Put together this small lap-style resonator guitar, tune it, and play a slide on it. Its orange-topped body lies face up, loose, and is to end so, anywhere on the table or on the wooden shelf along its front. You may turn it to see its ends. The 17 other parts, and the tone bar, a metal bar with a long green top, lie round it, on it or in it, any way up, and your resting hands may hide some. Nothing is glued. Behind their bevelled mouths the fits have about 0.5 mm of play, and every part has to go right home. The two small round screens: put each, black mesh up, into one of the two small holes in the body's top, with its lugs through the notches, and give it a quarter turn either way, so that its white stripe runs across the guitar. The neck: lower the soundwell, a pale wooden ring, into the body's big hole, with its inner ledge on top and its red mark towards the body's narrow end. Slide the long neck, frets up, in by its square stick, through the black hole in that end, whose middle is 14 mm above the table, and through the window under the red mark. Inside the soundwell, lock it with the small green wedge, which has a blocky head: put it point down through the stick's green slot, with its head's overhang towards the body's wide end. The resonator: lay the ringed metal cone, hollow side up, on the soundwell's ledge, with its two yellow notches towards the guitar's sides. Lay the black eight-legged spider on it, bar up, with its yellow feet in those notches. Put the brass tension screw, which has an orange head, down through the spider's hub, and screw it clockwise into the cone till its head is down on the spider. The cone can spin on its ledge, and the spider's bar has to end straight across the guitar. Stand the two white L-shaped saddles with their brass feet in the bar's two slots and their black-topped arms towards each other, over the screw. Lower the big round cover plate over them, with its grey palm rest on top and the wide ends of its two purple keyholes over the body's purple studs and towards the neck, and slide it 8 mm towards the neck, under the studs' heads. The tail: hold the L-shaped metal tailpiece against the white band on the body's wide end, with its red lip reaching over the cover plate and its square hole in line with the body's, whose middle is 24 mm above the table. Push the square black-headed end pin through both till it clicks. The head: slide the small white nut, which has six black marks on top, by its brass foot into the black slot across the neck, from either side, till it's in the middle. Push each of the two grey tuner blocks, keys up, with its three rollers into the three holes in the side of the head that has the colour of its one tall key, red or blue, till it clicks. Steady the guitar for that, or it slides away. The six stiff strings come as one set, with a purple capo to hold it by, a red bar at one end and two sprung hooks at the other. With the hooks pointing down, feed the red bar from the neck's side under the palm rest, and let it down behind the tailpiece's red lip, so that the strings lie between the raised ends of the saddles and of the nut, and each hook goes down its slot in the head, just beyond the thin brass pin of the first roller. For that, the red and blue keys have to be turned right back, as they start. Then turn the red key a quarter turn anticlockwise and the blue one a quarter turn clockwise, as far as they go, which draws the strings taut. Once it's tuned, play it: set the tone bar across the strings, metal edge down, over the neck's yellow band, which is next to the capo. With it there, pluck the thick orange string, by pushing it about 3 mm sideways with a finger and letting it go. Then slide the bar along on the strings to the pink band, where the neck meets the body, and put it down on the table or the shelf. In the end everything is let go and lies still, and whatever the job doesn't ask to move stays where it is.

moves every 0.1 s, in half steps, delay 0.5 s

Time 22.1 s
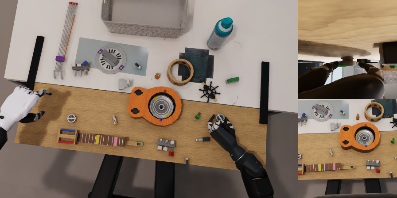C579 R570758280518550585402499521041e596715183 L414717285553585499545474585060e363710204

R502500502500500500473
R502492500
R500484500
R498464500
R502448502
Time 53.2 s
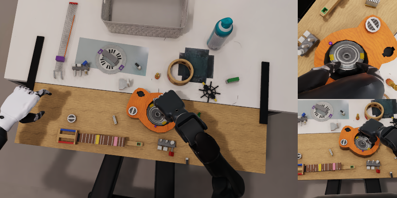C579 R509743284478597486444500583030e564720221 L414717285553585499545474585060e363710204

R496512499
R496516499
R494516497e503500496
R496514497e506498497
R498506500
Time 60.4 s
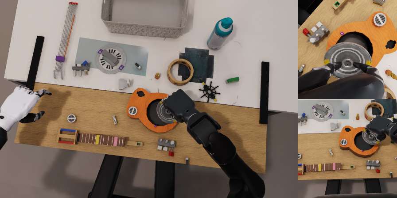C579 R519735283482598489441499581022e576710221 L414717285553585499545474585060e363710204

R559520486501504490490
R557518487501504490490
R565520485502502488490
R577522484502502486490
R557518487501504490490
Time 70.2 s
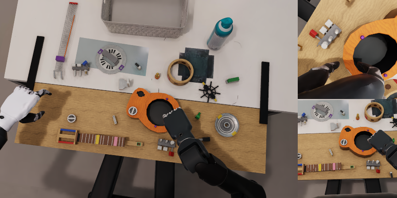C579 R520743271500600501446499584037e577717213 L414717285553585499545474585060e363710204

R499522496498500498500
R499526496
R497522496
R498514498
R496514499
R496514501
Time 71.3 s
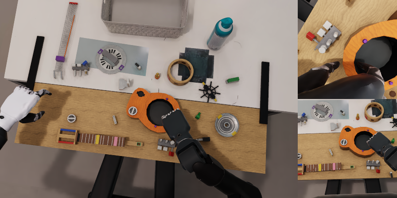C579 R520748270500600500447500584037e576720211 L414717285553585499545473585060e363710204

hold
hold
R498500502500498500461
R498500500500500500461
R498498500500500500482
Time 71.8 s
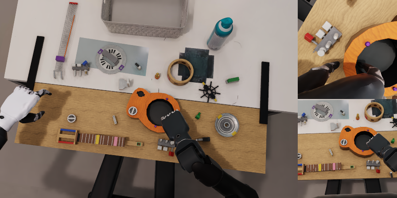C579 R520751270501600499446501584037e575722210 L414717285553585499545473585060e363710204

R500500500500500500482
R500500500500500500482
R503500506500490500490
R508498513500480500490
R513498519500476500490
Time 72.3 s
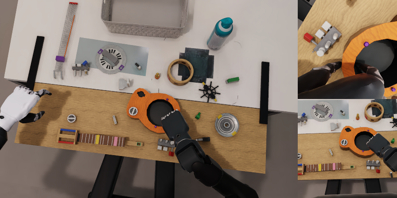C579 R520751270500600499446501584023e575722210 L414717285553585499545473585060e363710204

R517498524502478498490
R517498524502480498490
R517498522502482500490
R514496518502486500490
R514498518502488498490e518464516
R513498519500486498490e519458520
R515496520502484498490
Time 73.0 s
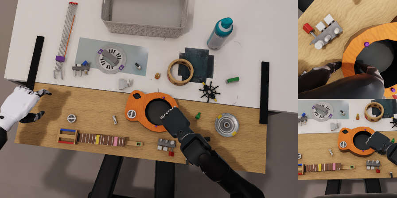C579 R520751273500600499432500573023e578718211 L414717285553585499545473585060e363710204

R514496514502492498490
R509498507
R504498503
R504498503e504488503
R504498503e504488503
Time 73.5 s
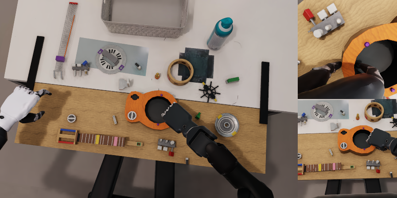C579 R522751276499600499422500563023e582712213 L414717285553585499545473585060e363710204

R506498503
R504498501
hold
hold
hold
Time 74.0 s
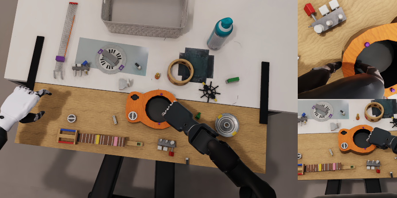C579 R522751277499600500421500561023e582710214 L414717285553585499545473585060e363710204

L503512496509512507485
L507524491518524514485
L508536487520528517493
L506542487520526517500
L508540487520528516500
L508540485520528516500e488486485
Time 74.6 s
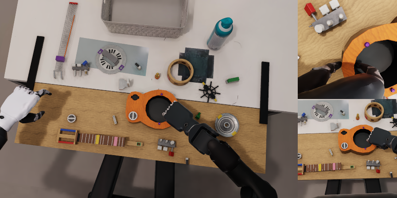C579 R522751277500600499421500561023e583709214 L414716285552586499547473584057e363710204

L506538485520528517500e482476488
L504540483519528520500
L504538485519528520500
L506538487518528518500e476452505
L504538485519528520500
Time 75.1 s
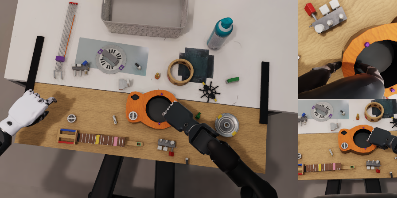C579 R523751277500600499421500561023e583709214 L417723283539592507570465563046e363711201

L502534488521528519500
L506532487520528517500e492472513
L506534487521528519500
L505530489523528519500
L507530491522528515500
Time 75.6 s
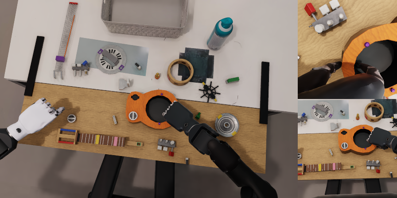C579 R523751277500600499421500561023e583709214 L419732279528595517587468537046e360705200

L511532489520528516500e501486520
L511534489520528516500e499480524
L507530491520528517500
L504524497518524516500
L506516499513516510500
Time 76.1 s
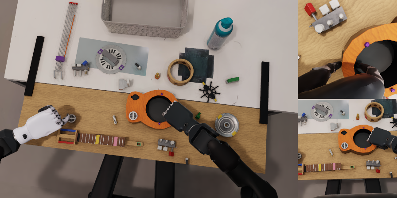C579 R523751277500600499421500561023e583709214 L420739277517593531598479508046e358701202

L506514501511510505500e501484520
L504514503508508503500e501480522
L500516502505508507500
L501512506507508505500
L503512506506508503500
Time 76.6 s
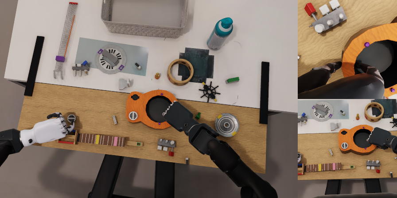C579 R523751277500600499421500561023e583709214 L422747274513589543598494483046e359699206

L502512502504504503500
L504506501e502490512
Le499488510
hold
L497498504
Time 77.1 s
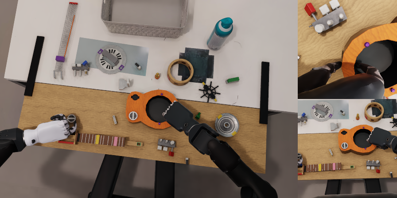C579 R523751277500600499421500561023e583709214 L423750274513587548597499475046e360698209

L496498503
hold
hold
hold
hold
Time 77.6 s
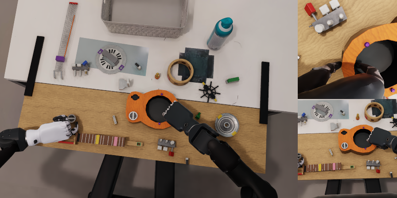C579 R523751277500600499421500561023e583709214 L424752274513586548596500473046e360697211

L503508504498498500500
L503516506498496500500
L503520506498496500500
L504518501498496498500
L503516504
L503516504e506502511
L504516503e506500513
L504512503
L505508505
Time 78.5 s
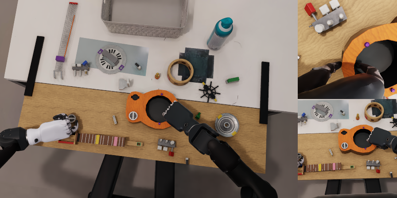C579 R523751277500600499421500561023e583709214 L424753275512586549597500476046e361698212

L504504503
L504502501
hold
hold
hold
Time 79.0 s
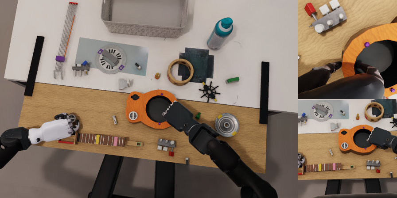C579 R523751277500600499421500561023e583709214 L424757276511587548597500478046e362699213

L504502497
hold
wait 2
L500500498500500500460
L500500500500500500460
L500500500500500500473
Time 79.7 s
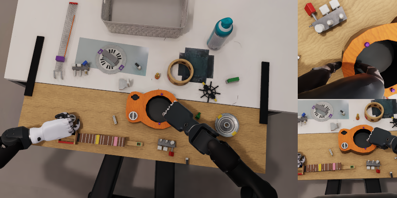C579 R523751277500600499421500561023e583709214 L424757277511587548597500477045e362700213

L500500500500500500473
L500500500500500500473
L498492500
L498484500
L500464500
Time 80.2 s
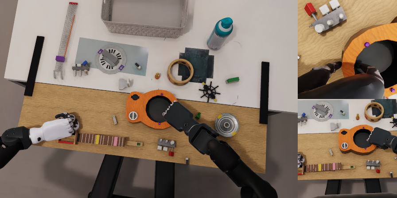C579 R523751277500600499421500561023e583709214 L424757277511587548597500477031e362699213

L500448500
L499458504
L497480504
L496496503
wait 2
L521478507500502500490
L542456515
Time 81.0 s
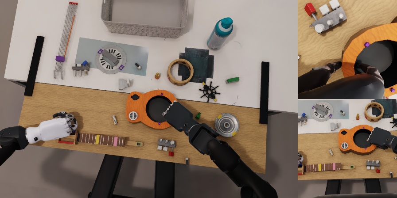C579 R523751277500600499421500561023e583709214 L424750277512587549597499477031e360695213

L565456522502504500490
L576468526502506500490
L584482525502508498490e534500558
L557486517502506498490e524490545
L553488517
L562486524502504500490
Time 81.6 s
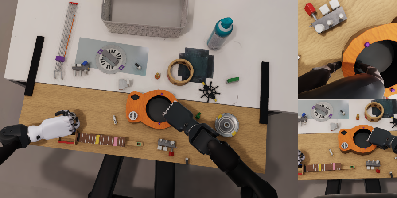C579 R523751277500600499421500561023e583709214 L428746278511587547597500477031e361694215

L580486524502506498490
L556490515e530492542
L552492515e532486544
L559490522502504502490
L578484528502506500490
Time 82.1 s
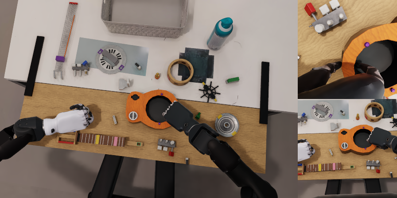C579 R523751277500600499421500561023e583709214 L442743283512587547597501474031e367694225

L557486519
L553490517
L559492522500504500490e546486544
L578490524e560482555
L555488519
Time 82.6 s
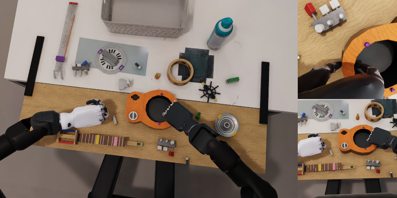C579 R523751277500600499421500561023e583709214 L457742287514587546596500471031e375694235

L549488518504504499490
L547492520
L551496518500502500490
L548496512e542484529
L536496511500504500490e536478526
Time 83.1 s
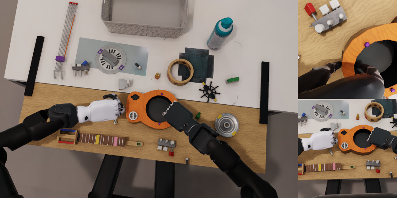C579 R523751277500600499421500561023e583709214 L471740291516588545595499468031e385694244

L519496510
L515500508
L515508506
L517510504
L514510502
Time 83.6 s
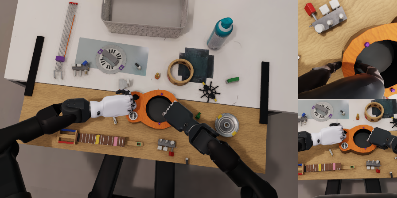C579 R523751277500600499421500561023e583709214 L481740294516588545594499467031e394693250

L512512502e515494510
L513512504e517494510
L510510503
L508498503
L504496503
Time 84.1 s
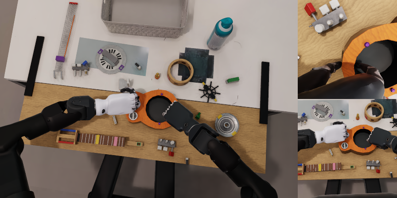C579 R523751277500600499421500561023e583709214 L484740296516588545594500466031e398692253

L502498502
L502498502
hold
hold
hold
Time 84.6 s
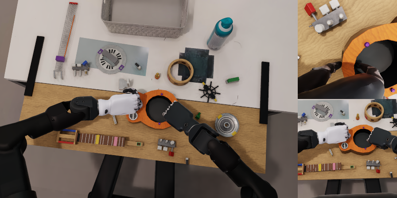C579 R523751277500600499421500561023e583709214 L486743296516588545594500466031e400692254

hold
hold
L504504499
L506506499
L504508499
L500510500
L498508500
L500506498
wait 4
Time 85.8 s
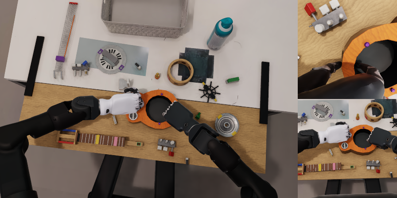C579 R523751277500600499421500561023e583709214 L487743297517587546594500466031e401693254

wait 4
L498502500500502500490
L496506501
L496508501
L498510498498502502490
L497512496
L496514499
L496514499
L496518501
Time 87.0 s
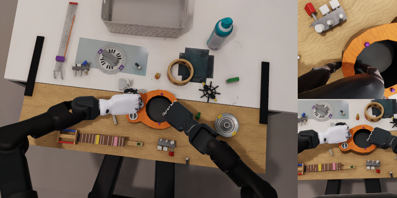C579 R523751277500600499421500561023e583709214 L487744296517587546594500465031e401693254

L496516499
L496516499
L496516497
L496514497
L496514497
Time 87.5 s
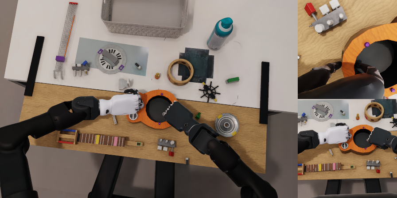C579 R523751277500600499421500561023e583709214 L487745296519587546593499464031e401694254

L496514497
L494514497
L496514497
L492510499499508504490
L490506501497516504490
L492506499497504506490
L493508495499488506490
L499508492498480502490
L503508492498480500490
L501508496498496500490
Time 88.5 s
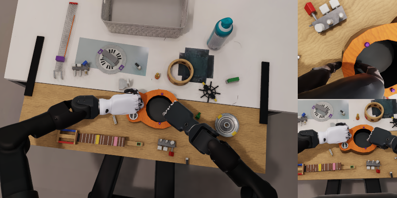C579 R523751277500600499421500561023e583709214 L487745296521587545592498461031e402694254

L500502500498512500490
L497502504498520500490
L495502505498520502490
L492502503500504502490
L490502501500488502490
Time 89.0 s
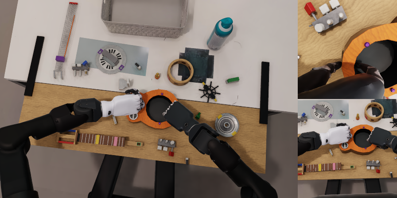C579 R523751277500600499421500561023e583709214 L487746296514587547595501469031e402694254

L494506497498490502490e494494499
L497510492e500494502
L497508494
L495508495
L494508497
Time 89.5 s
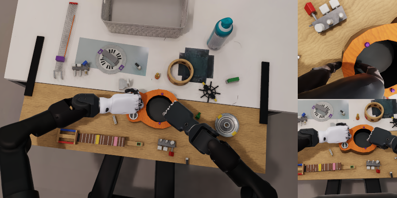C579 R523751277500600499421500561023e583709214 L487746297519588545592500461031e403693255

L496508497
L495508495
L496508497
L496508497
L496508497
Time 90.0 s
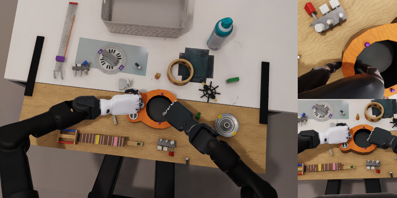C579 R523751277500600499421500561023e583709214 L487746297518587546593500463031e402692255

L500502498500500500490
L502496502502500498490
L502490502
L502484502
L501482504
L503478504
L503480506
L503482506
L503482506
L503482506
L503482506
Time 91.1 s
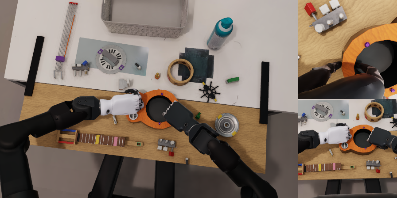C579 R523751277500600499421500561023e583709214 L487746296517588545593501464031e402692255

L503482506
L503486506
L503492506
L503494506
L502496502
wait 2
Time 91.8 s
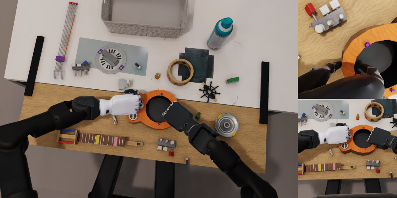C579 R523751277500600499421500561023e583709214 L487745296517588545593501464031e402691255

hold
L500502502
L500504502500498500490
L500506502
L502506500
L500508500
L500512498
L497516496498500502490
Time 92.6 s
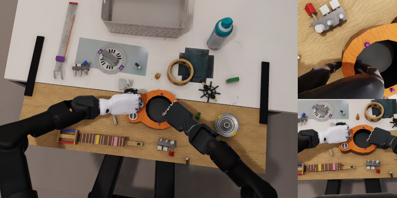C579 R523751277500600499421500561023e583709214 L487744297517587546593500464031e402691255

L497516494
L499518494
L499522492
L499520492
L497520490
L497520490
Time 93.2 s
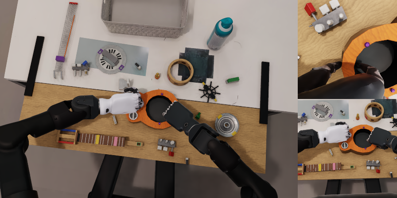C579 R523751277500600499421500561023e583709214 L487744297518587546594499465031e402692255

L497520490
L497520490
L497520490
L497520490
L497520490
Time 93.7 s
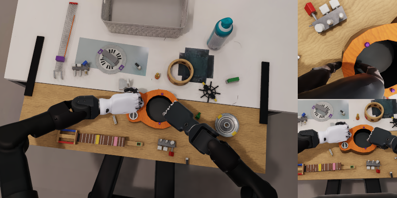C579 R523751277500600499421500561023e583709214 L487744297518587546594499465031e402692254

L495516493497510504490
L494512497497518504490
L495514495497506506490
L497514490499488506490
L503514490499480504490
L504514487496482503490
L503514492496498501490
L501514496498514500490
L496516499498520502490
L494514501499520504490
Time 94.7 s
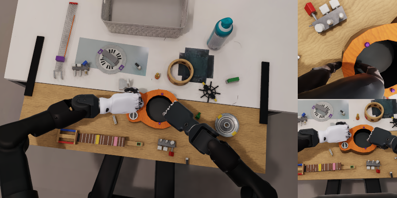C579 R523751277500600499421500561023e583709214 L487744297517587546593500464031e402691255

L492514499499504506490
L491514495499488506490
L495518491497488504490
L496524486496496503490
L494524489
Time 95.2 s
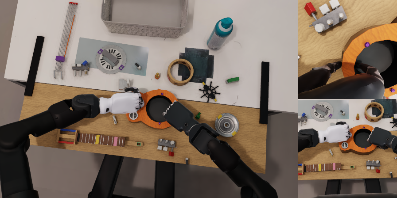C579 R523751277500600499421500561023e583709214 L487744297520587545592498461031e403692255

L494522489497500504490
L492522489497500506490
L493522491497500506490
L493522491497502504490
L492522489497502504490
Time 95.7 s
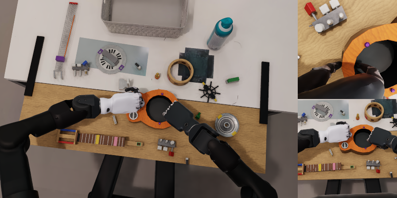C579 R523751277500600499421500561023e583709214 L488744298518587546593499464031e403692255

L492522489497502504490
L494520489497502504490
L495520491497500504490
L497506494
L500494498500500502490
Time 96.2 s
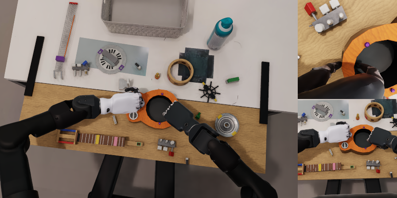C579 R523751277500600499421500561023e583709214 L488744297518587546594499465031e403692255

L499496496
hold
L500496498
L500492500
L500492500
L502492502
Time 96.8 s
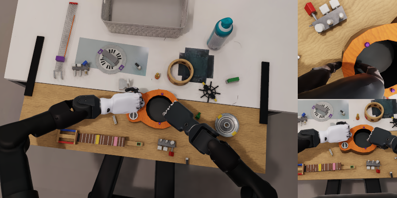C579 R523751277500600499421500561023e583709214 L488744297517587546594500465031e403692255

L503488506
L503488506
L503488506
L503490504
L503492504
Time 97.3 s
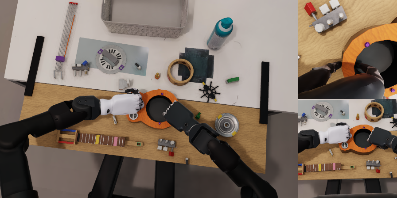C579 R523751277500600499421500561023e583709214 L487745296517588545593501464031e402691255

L503494504
L502494502
L500496502
L500496502
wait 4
L502502498
L501502496500502498490
L501506496
L500508498
L500510498
L498512498498500500490
L497512496
L497514496498500502490
L498516498
